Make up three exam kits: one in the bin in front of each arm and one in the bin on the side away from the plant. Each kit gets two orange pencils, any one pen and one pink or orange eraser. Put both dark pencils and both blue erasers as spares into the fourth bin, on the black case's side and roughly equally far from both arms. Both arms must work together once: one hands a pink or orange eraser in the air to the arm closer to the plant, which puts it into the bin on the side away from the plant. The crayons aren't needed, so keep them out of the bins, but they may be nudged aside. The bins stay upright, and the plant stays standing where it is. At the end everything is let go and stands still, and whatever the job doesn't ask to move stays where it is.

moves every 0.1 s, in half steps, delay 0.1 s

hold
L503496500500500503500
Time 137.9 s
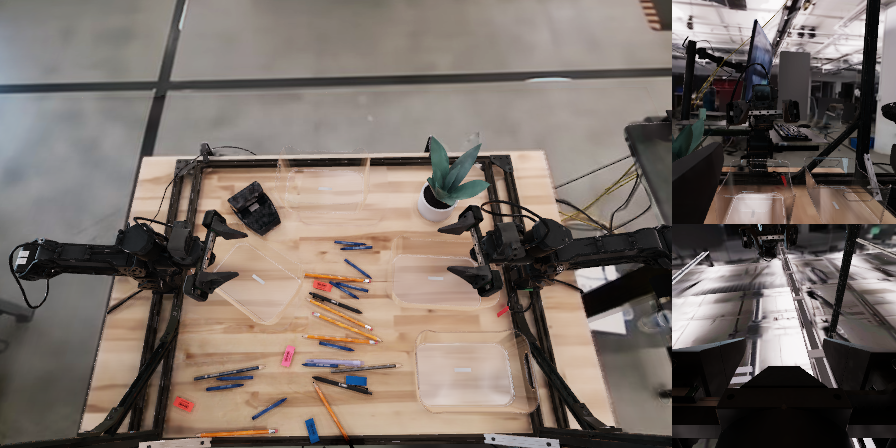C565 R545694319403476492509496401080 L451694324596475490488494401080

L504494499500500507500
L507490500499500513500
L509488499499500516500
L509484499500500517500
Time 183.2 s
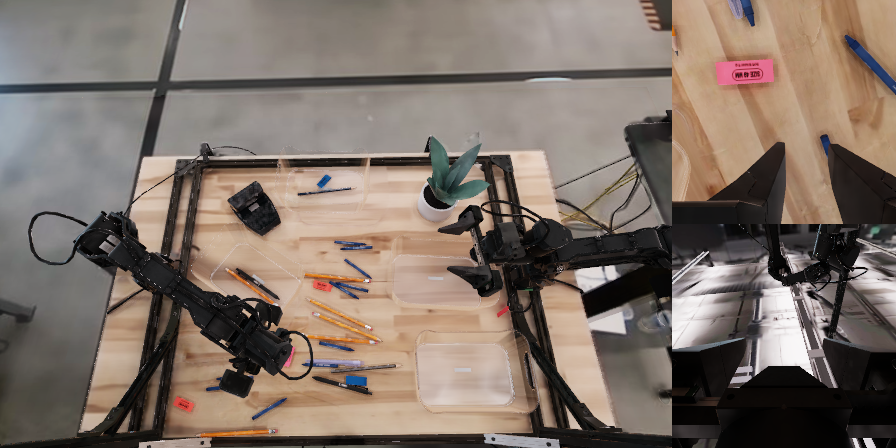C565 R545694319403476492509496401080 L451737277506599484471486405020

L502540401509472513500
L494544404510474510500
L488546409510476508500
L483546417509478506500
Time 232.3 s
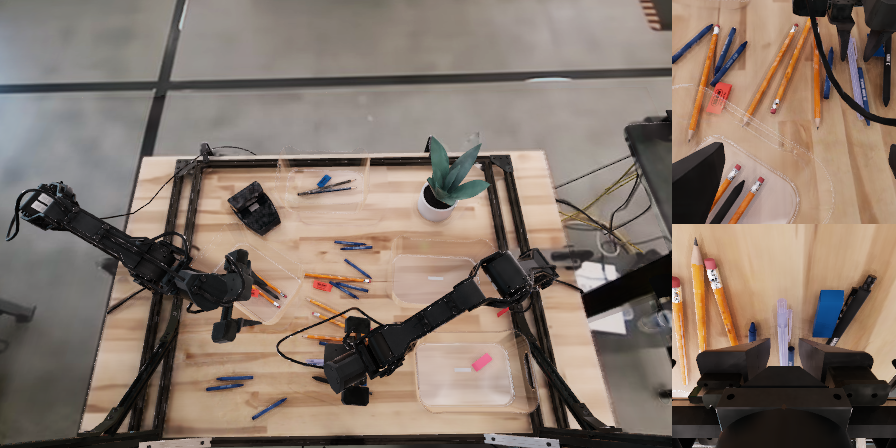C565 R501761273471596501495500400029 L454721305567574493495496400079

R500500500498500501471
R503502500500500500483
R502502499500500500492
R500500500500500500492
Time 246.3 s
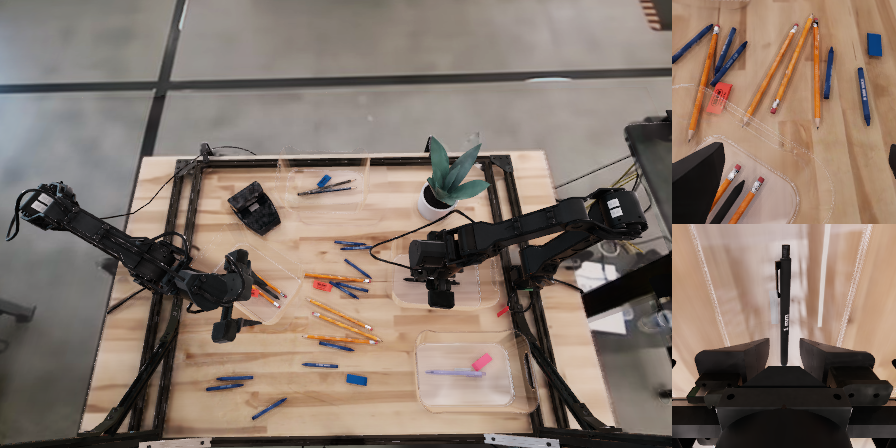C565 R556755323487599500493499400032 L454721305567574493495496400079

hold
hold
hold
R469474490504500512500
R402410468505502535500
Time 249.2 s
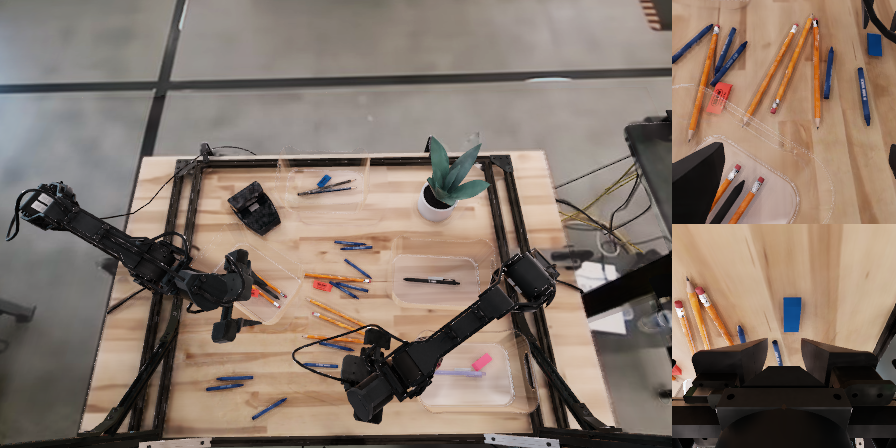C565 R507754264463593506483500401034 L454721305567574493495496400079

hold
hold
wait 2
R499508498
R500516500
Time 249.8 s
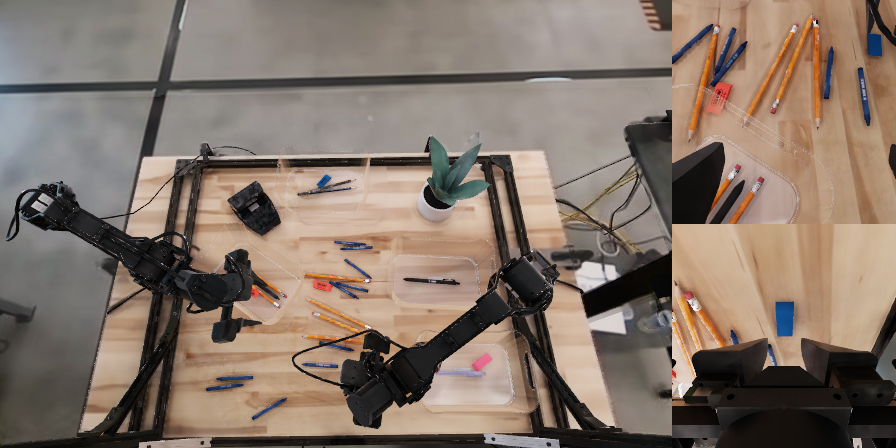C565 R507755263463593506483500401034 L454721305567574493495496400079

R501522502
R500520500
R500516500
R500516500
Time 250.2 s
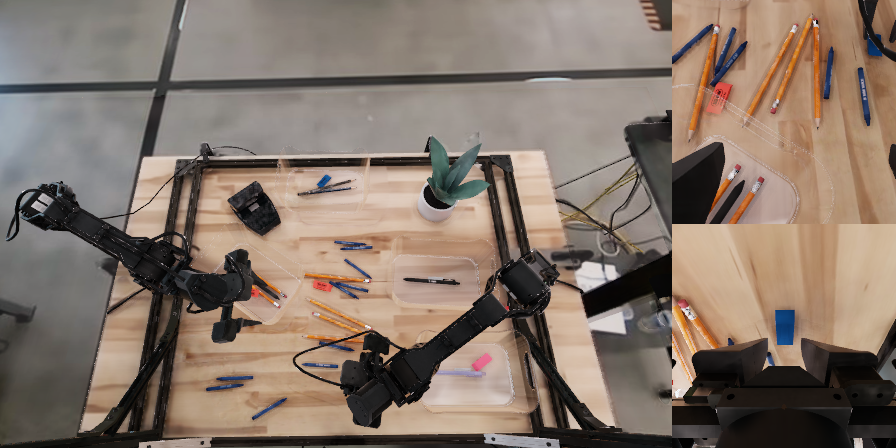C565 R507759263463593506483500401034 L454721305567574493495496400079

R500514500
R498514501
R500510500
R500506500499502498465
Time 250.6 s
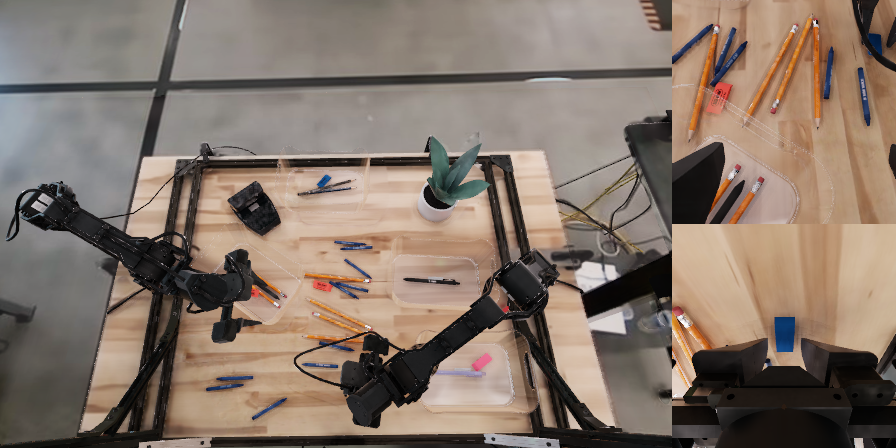C565 R507761263463593506483500401034 L454721305567574493495496400079

R500502500499502498465
R498500501500500500478
R500500500500500500482
R500502500500500500482
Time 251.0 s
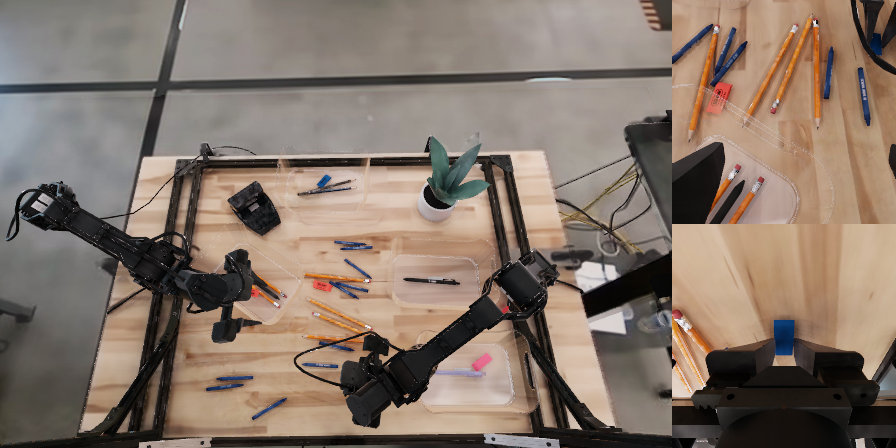C565 R507762263463593506483499402018 L454721305567574493495496400079

R500502500500500500482
R500490500
R501478502
R500470500
R500480500
R500494500
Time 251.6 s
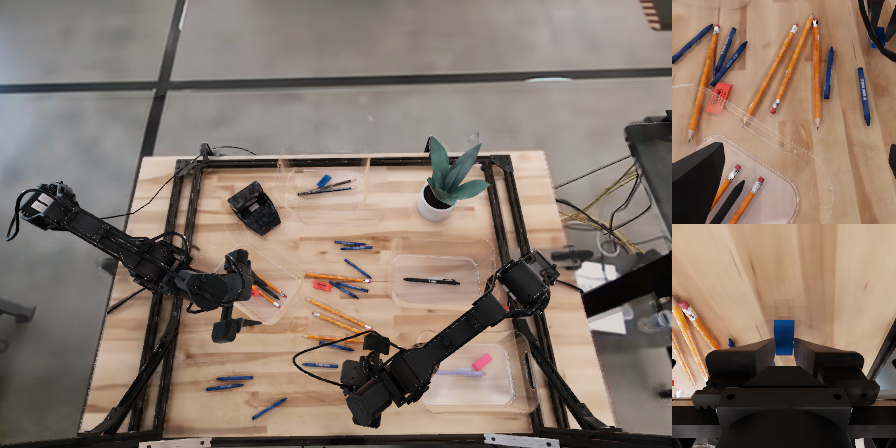C565 R507758263463593506483500402018 L454721305567574493495496400079

hold
hold
R490492510498502501490
R462472536498508504490
R426444576494516509490
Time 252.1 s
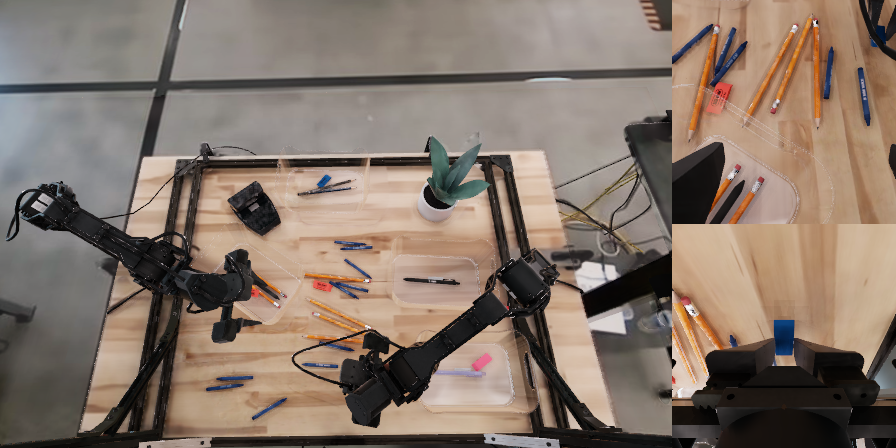C565 R506757265463593506481499402018 L454721305567574493495496400079

R401418617493524515490
R392400656495530518490
R397384689497534519490
R415376710496534522490
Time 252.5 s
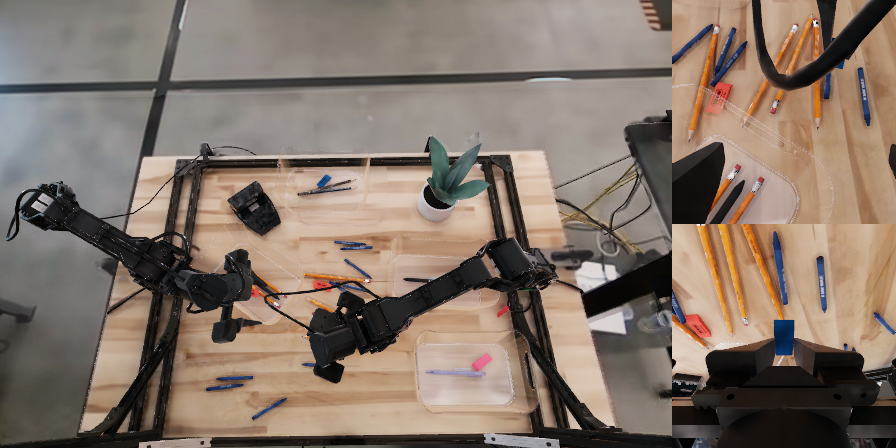C565 R485741290456589510465493407018 L454721305567574493495496400079

R441376719498534521490
R467386711501532519490
R489398683503528518490
R504422641504522512490
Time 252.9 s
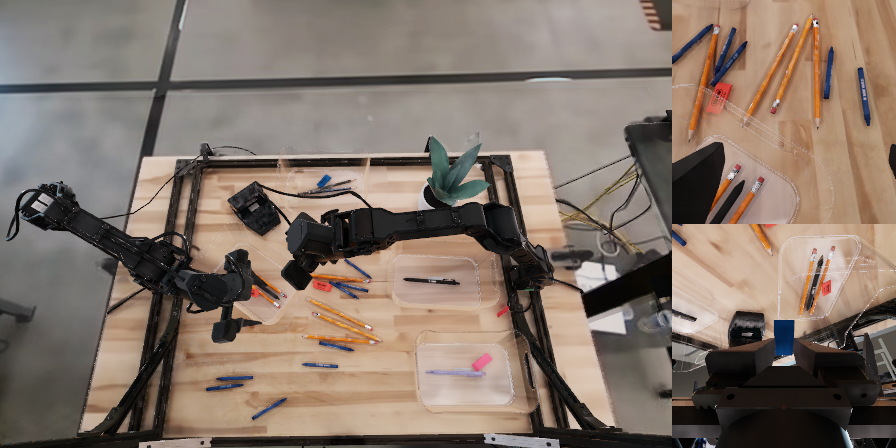C565 R473717332447582521446486417019 L454721305567574493495496400079

R506452586503514508490
R503478532
R500498503
hold
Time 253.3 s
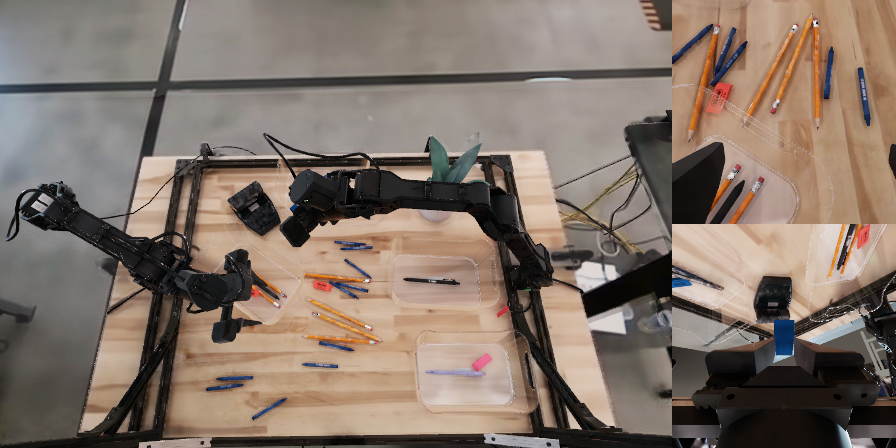C565 R473709347445579526440484422019 L454721305567574493495496400079

hold
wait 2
R491524533499506498490
R477590611498520497490
R479668705495538493490
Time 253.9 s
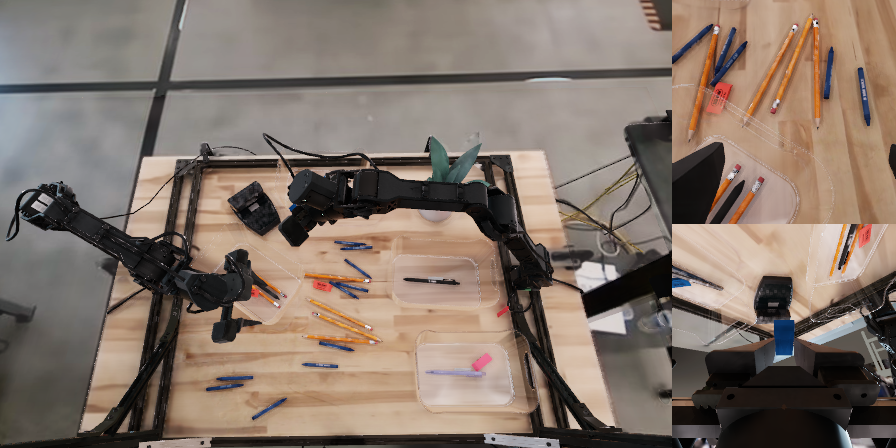C565 R472712351446580527438484424019 L454721305567574493495496400079

R506716754494546492490
R517638657495528493490
R533618628497524495490
R527592598497520500490
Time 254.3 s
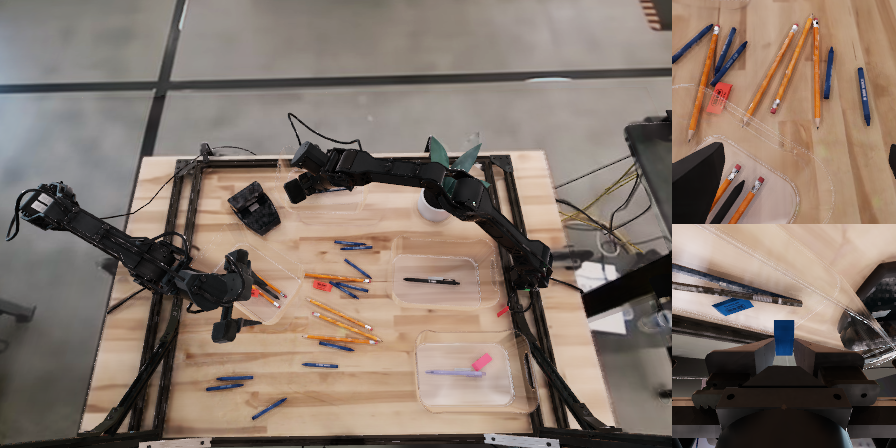C565 R473746390459583537420486442019 L454721305567574493495496400079

R522564567499514498490
R510520522
R493494493
R497496500
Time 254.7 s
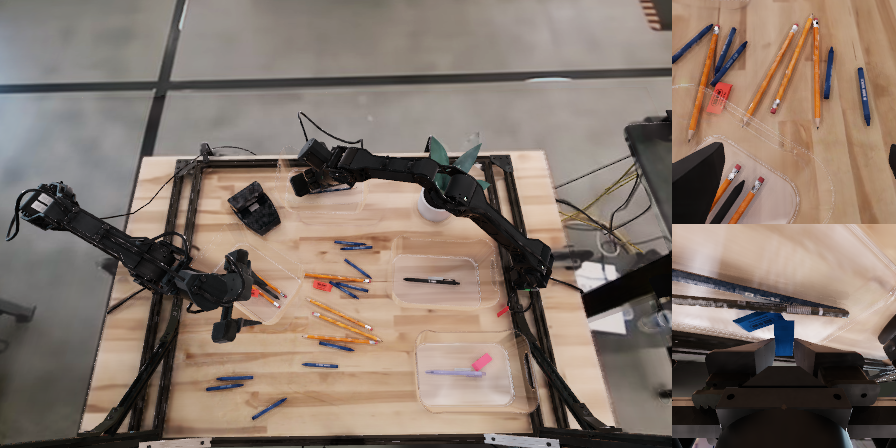C565 R476756400462584539416486448019 L454721305567574493495496400079

hold
hold
hold
hold
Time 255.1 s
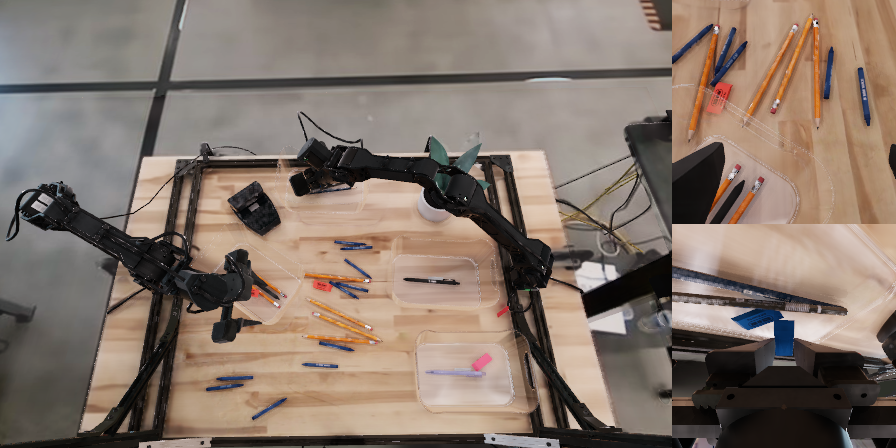C565 R476756400462584539416486448019 L454721305567574493495496400079

hold
R500496500500500500514
R502496499500500500510
R500498500500500500508
hold
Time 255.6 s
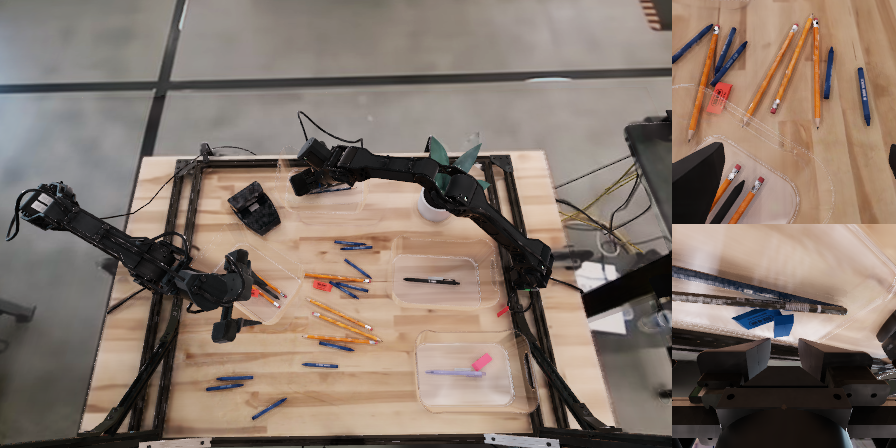C565 R476756400462584539416486448028 L454721305567574493495496400079

hold
hold
hold
R489480471498492501500
R466422395500476503500
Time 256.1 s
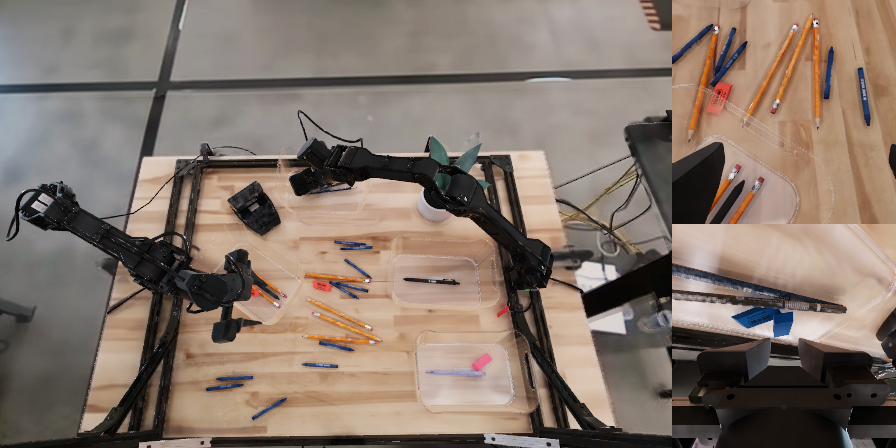C565 R476755400462584539416486448028 L454721305567574493495496400079

R450354303500454503500
R459312236499440506500
R486378329499460506500
R513388340500464503500
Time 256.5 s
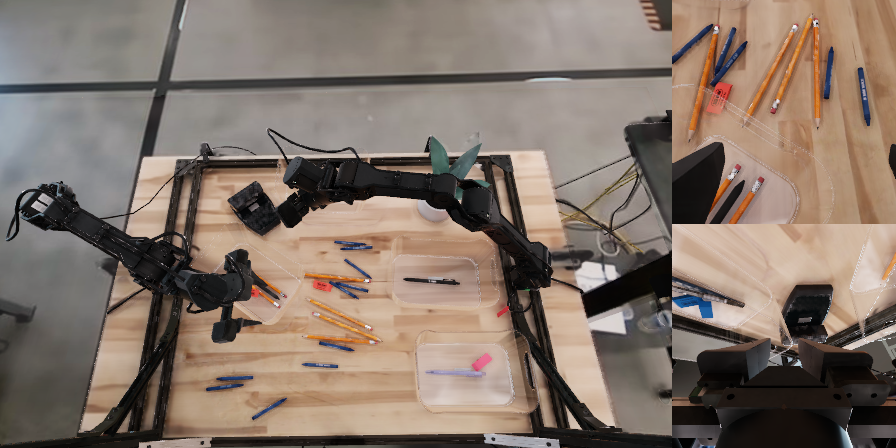C565 R469727361449583524436483425028 L454721305567574493495496400079

R535386329498460501500
R534396342500464503500
R516450428500482503500
R505496497
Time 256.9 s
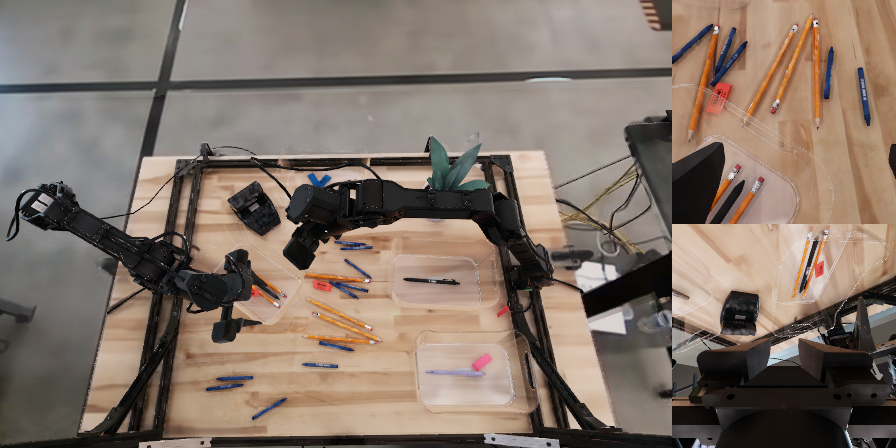C565 R474707333443582511456481412028 L454721305567574493495496400079

R501502504
hold
hold
hold
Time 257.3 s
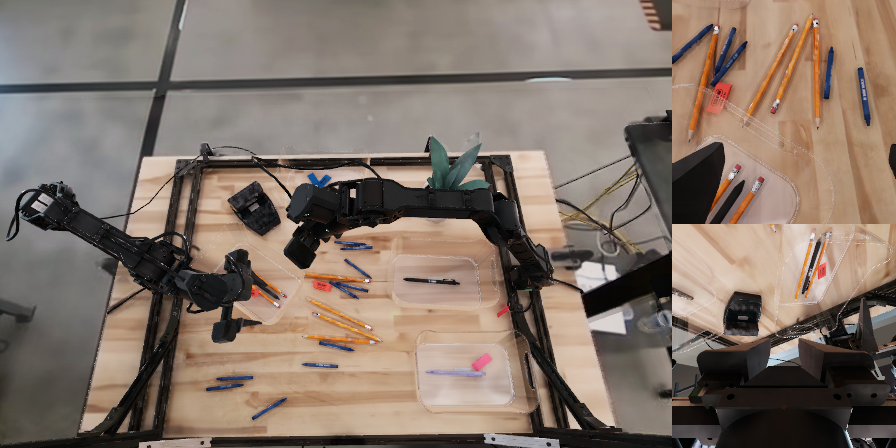C565 R474708333444582512455482412028 L454721305567574493495496400079

R493526473499494496500
R485598405503476481500
R488680325508456465500
R513726284514446456500
R539712300515450458500
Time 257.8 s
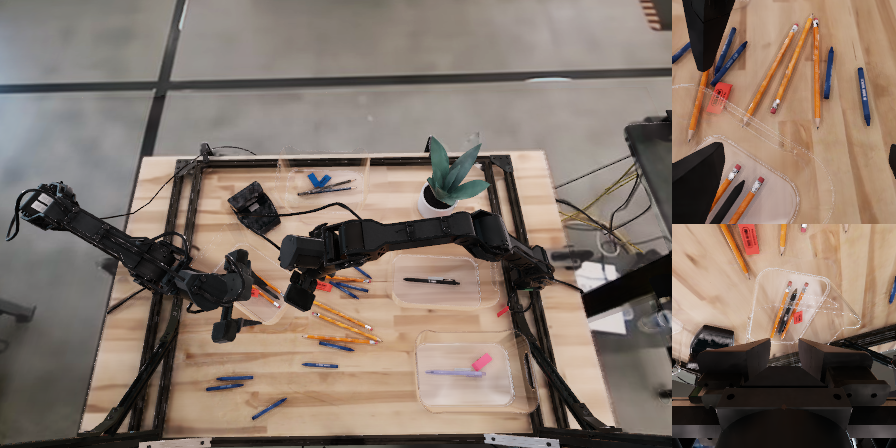C565 R474731311457590504471491405028 L454721305567574493495496400079

R541642367511466473500
R519558447505486489500
R501510494
R498498504
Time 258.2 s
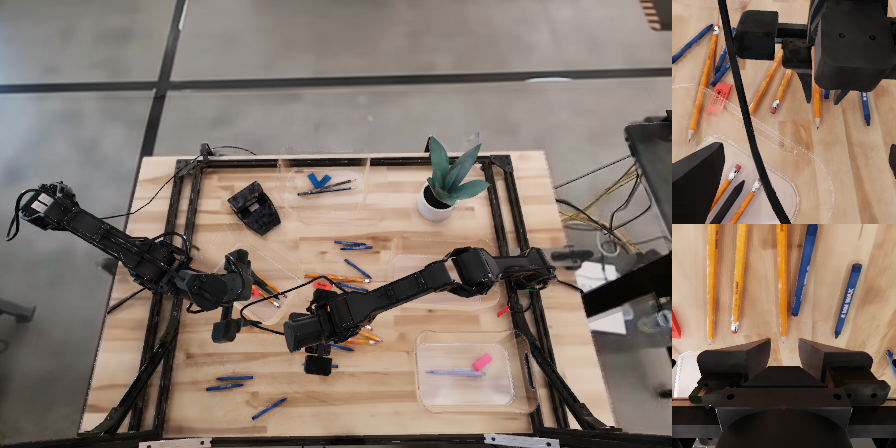C565 R482755288471596502490499400028 L454721305567574493495496400079

hold
hold
hold
hold
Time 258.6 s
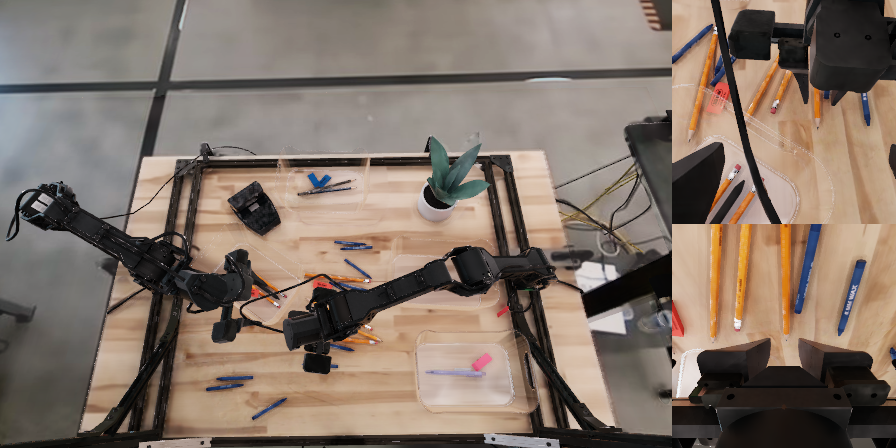C565 R482755289471596502490499400028 L454721305567574493495496400079

R499508498500500500494
R500516497500500500494
R502520496
R502514499
R502512499
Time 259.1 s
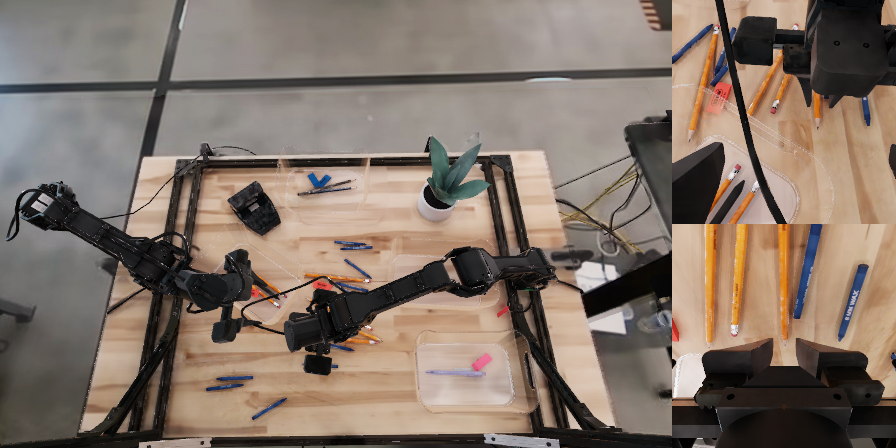C565 R482758289471596502490499400023 L454721305567574493495496400079

R502514499
R502516499
R500514500
R500514500
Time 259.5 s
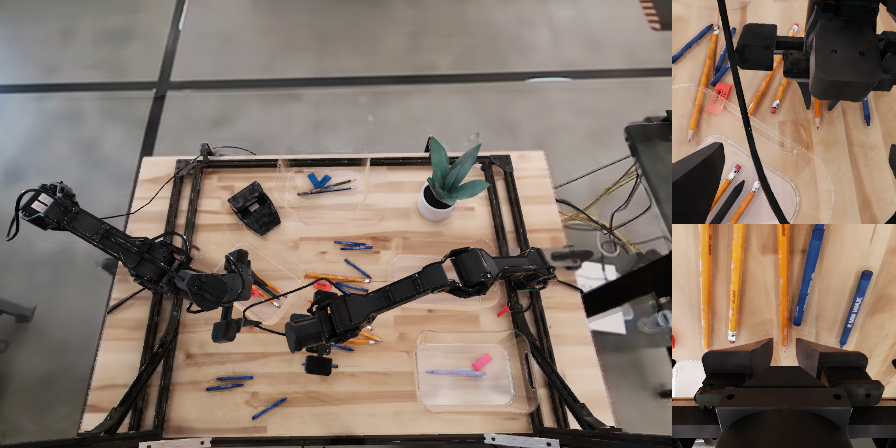C565 R482760288471596502491499400023 L454721305567574493495496400079

R498512501
R500506500
R502504499500500500477
R502502499499500498477
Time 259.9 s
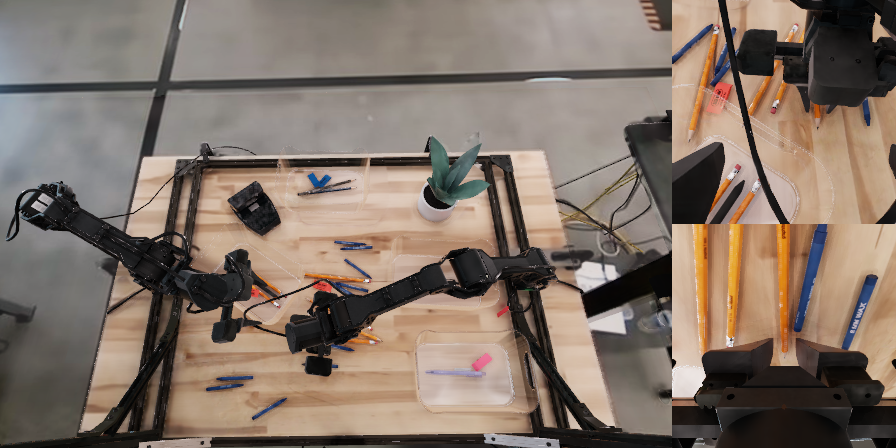C565 R482762289471596502491500400017 L454721305567574493495496400079

R500500500500500500488
R499498498500500500494
R500502500502500499494
R498500501500500500494
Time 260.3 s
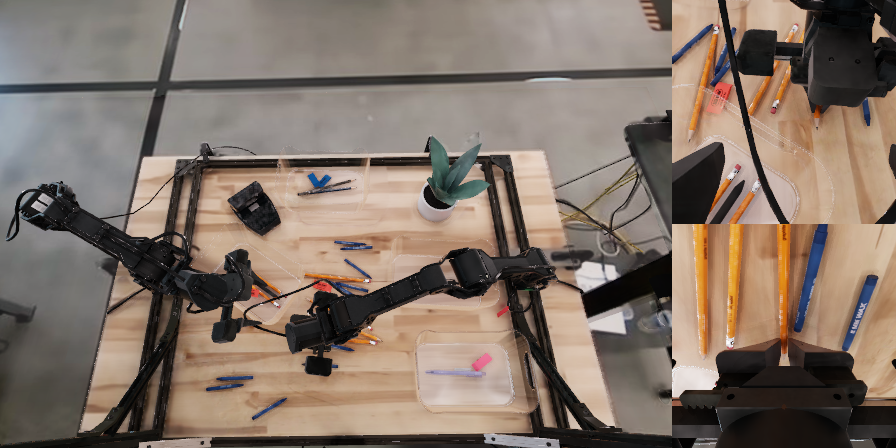C565 R482762289471596502491500400007 L454721305567574493495496400079

R500488500
R502478499
R502470499
R502482499
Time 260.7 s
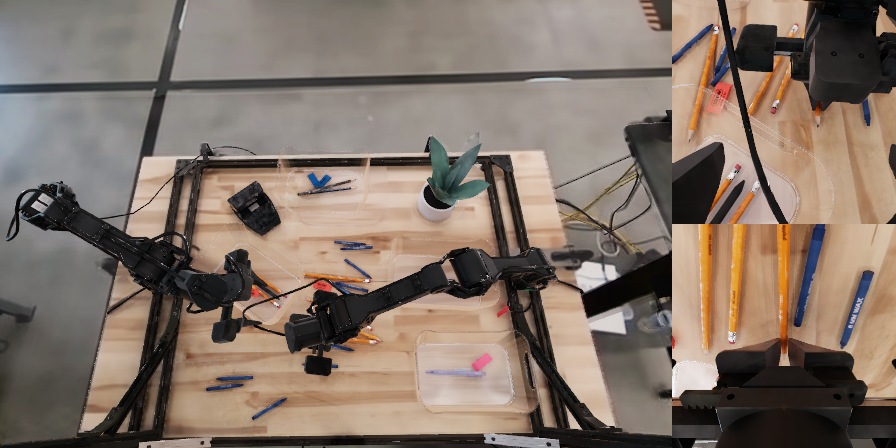C565 R482759289471596502491500400007 L454721305567574493495496400079

R500494500
hold
hold
hold
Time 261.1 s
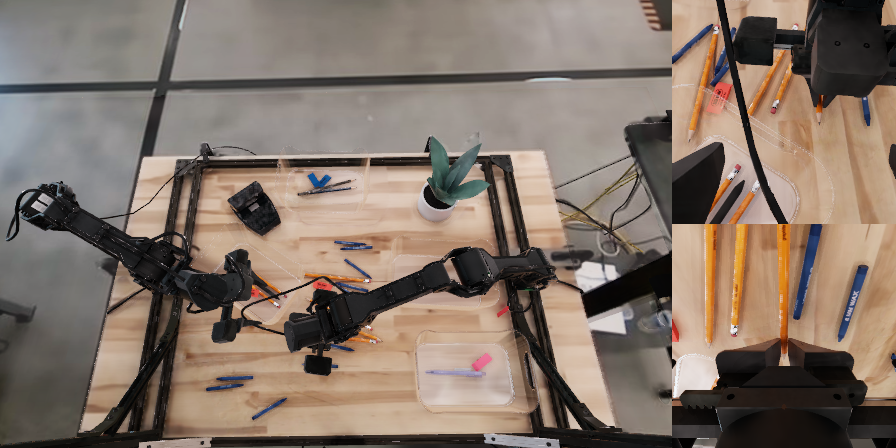C565 R482758289471596502490500400007 L454721305567574493495496400079

hold
R509484491
R528442473496500505494
R552394456492500510494
R571372448492502513494
R574386456491502511494
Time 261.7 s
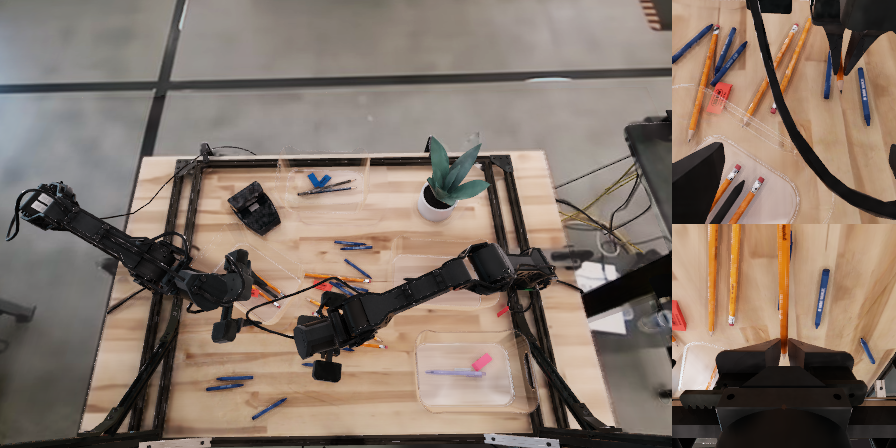C565 R488743282467594499491496401007 L454721305567574493495496400079

R557426473493502507494
R525470490
R504494499
hold
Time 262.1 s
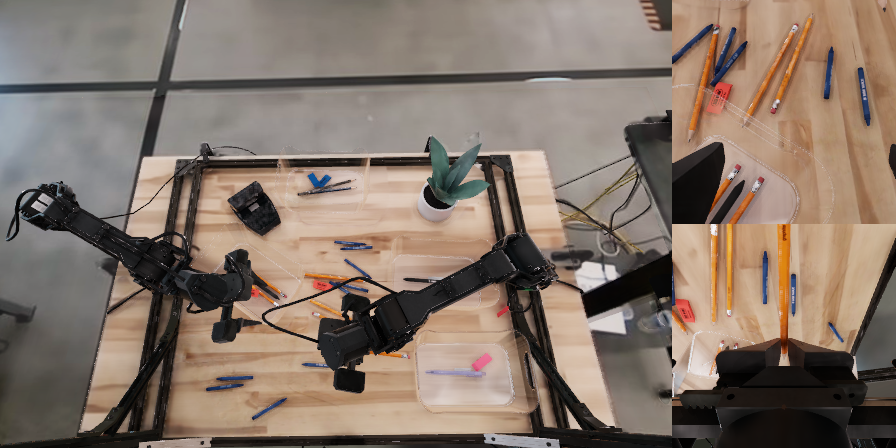C565 R497730277462593496490492401007 L454721305567574493495496400079

hold
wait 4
R514500488502498499494
R549502458502494499494
R599508426502490496494
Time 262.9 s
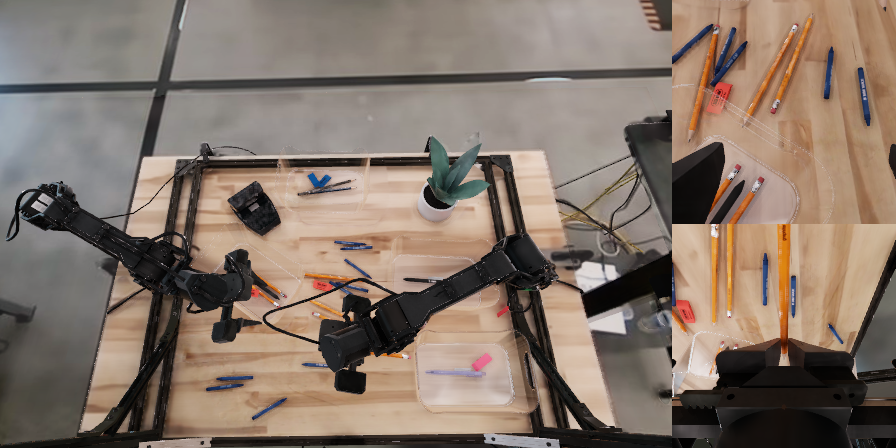C565 R499730276463593497491493401007 L454721305567574493495496400079

R645512407503486493494
R668516412504484495494
R674520432505484497494
R662522456503486498494
